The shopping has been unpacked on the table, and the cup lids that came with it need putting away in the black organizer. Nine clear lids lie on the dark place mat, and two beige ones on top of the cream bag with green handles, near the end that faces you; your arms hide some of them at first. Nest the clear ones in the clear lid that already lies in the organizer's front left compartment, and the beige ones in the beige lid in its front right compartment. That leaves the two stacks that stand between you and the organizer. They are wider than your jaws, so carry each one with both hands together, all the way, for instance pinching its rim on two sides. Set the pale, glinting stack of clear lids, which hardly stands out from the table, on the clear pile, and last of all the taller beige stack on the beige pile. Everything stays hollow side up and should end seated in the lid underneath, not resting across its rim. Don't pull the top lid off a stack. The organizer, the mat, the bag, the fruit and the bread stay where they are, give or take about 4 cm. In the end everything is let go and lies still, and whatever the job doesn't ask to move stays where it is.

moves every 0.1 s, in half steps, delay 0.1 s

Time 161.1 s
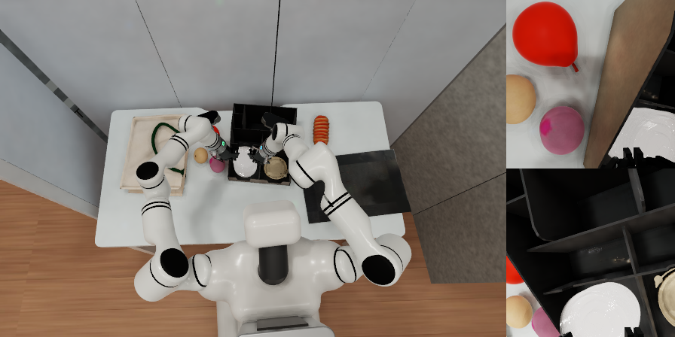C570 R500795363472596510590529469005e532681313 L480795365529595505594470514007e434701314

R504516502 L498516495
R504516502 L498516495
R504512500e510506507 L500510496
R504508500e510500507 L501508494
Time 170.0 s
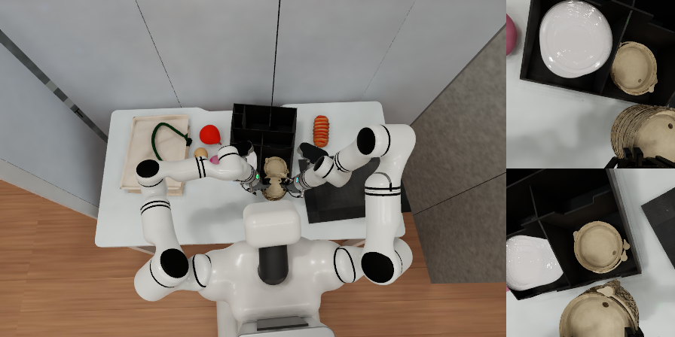C570 R528787332473596510590529467005e567657320 L508787333529596504595471514007e434699315

R499500506 L501500507
hold
hold
hold
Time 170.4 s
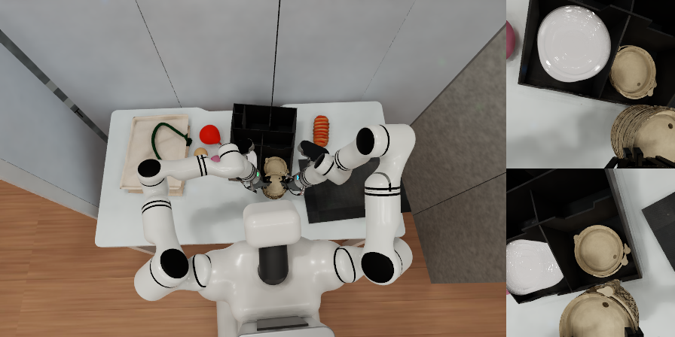C570 R528787333473596510590529467005e566657320 L508787335529596504595471514007e435699316

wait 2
R500500522 L501500522
R503500545 L502500546
R503498560 L504500562
R504500562 L505500565
R501500564 L502500566
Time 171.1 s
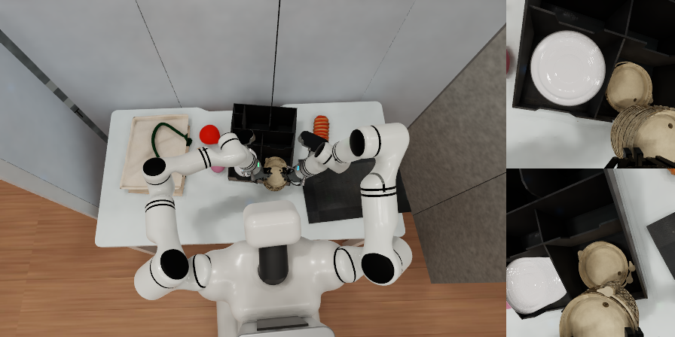C570 R529787343473596510590529467005e563657320 L509787345529596504595471513007e439699317

R501500564 L503502564
R502508557 L504508558
R501516548 L503516549
R501534522 L503532523
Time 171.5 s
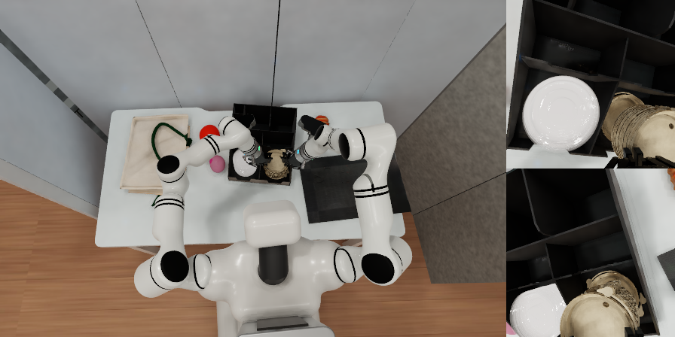C570 R529788358473596510590529468005e558662321 L510789360529596504595471514007e449699318

R501546503 L502544505
R502544494 L503540497
R502536496 L503532499
R501526498 L503522499
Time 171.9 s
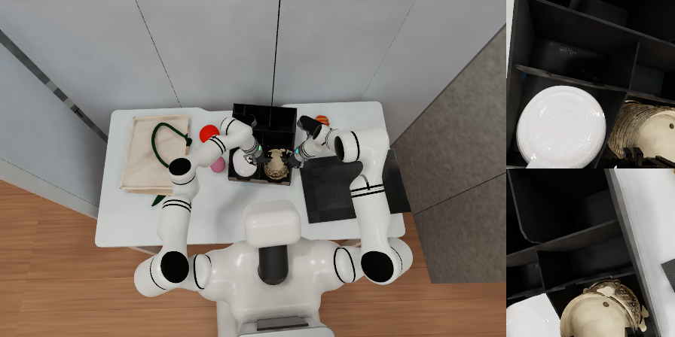C570 R530795359473596510590529468005e558669323 L510795360528596504595471514007e454702317

R502520496 L503518499
R501518498 L502514501
R501516498 L500514500
R501510498 L502508501
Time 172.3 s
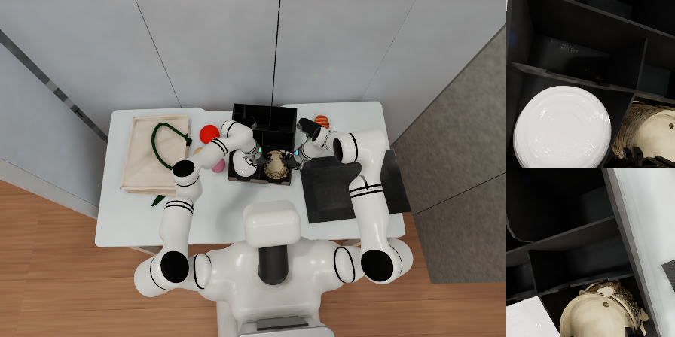C570 R530798359473596510590529468005e558672323 L510799360528596504595472514007e455704316

R501506498
R501500498500500500516 L500498500501500498514
R501496498500500500516 L500494500501500498514
R500496500500500500512 L499496502500498500511
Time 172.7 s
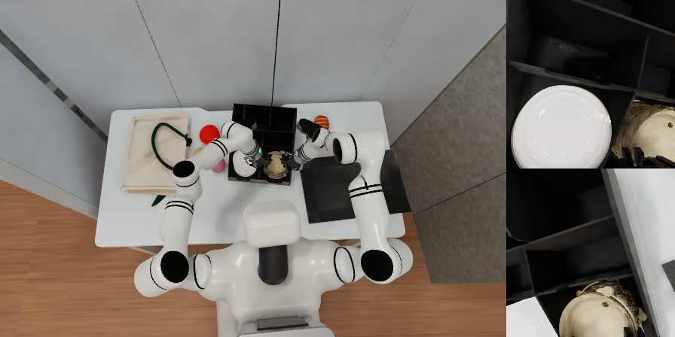C570 R530799359473596510590529468012e558672324 L510799360529596504595471514013e455704316

R499496502 L496500505
R507476499e518476499 L491476501
R514454497e524454495 L486454496
R515442489 L478446486
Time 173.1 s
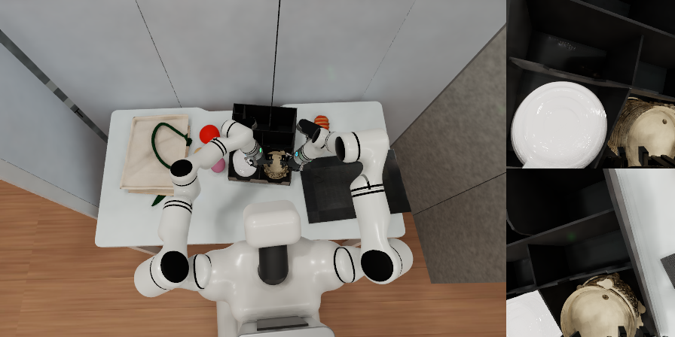C570 R530796357473596508590529468019e559669323 L511796359529596504595471514020e453703317

R507442473 L476448470
R497448455 L479456458
R496452453 L478460454
R495458456 L482466455
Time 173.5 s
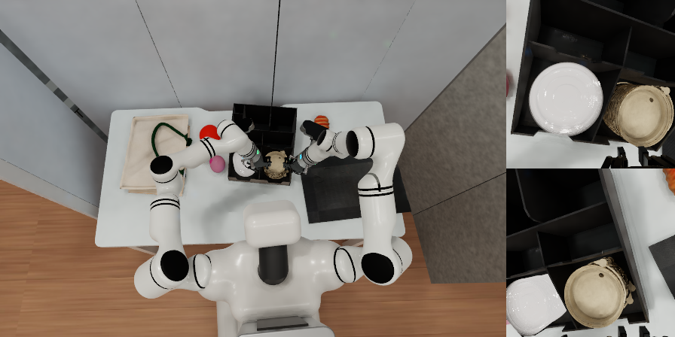C570 R531786349473596509591528468019e562658320 L508785351529596504594471515020e442698317

R498464464 L483472463
R498478484 L488486482
R498492499 L490498498
R499498506 L493502501
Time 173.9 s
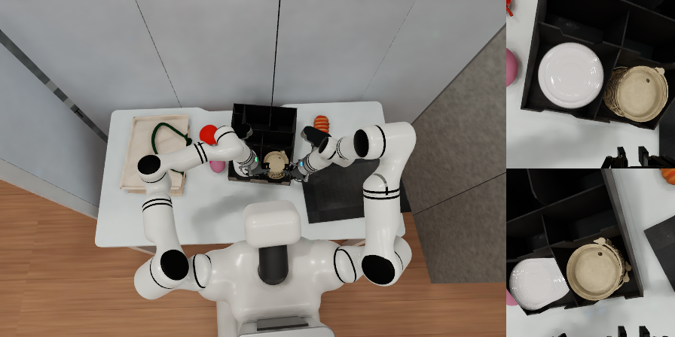C570 R531781342473596509590529468019e564651317 L507781345529596504595471514020e436695317

L496502500
L496500500
L495500502
hold
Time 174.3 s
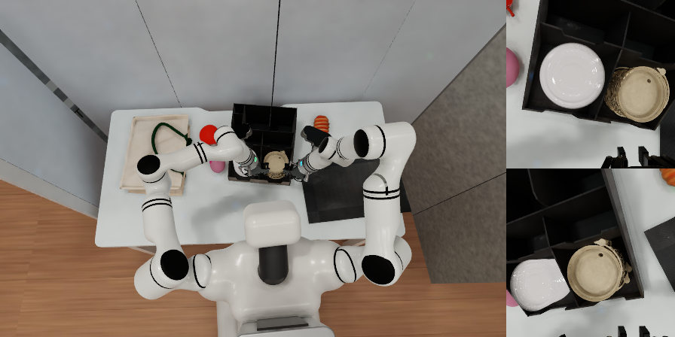C570 R531781343473596509590529468019e564651317 L507781345529596504595471514020e436695317

hold
hold
hold
hold
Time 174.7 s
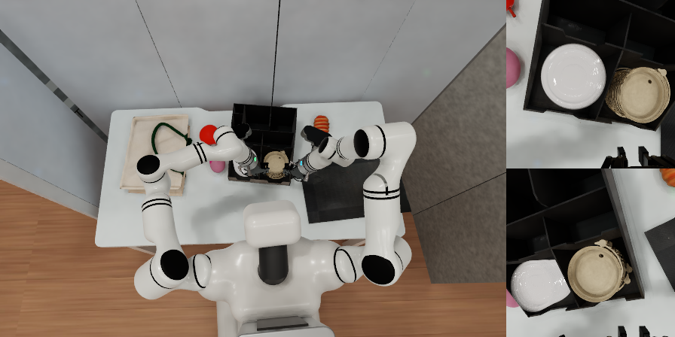C570 R530781343473596510590529468019e564651317 L506781345529596504595471515020e436695317

hold
hold
hold
hold
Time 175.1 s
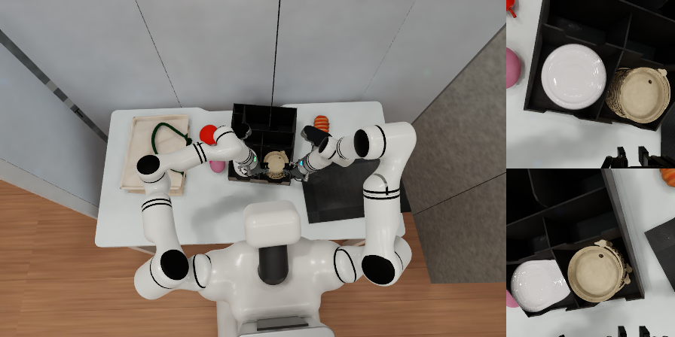C570 R530781343473596510590529468019e564651317 L506781345529596504595471515020e436695317

hold
hold
hold
hold
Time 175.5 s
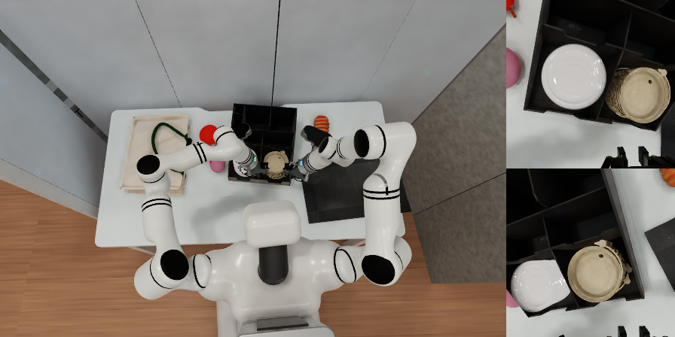C570 R530781343473596510590529468019e564651317 L506781345529596504595471515020e436695317

done
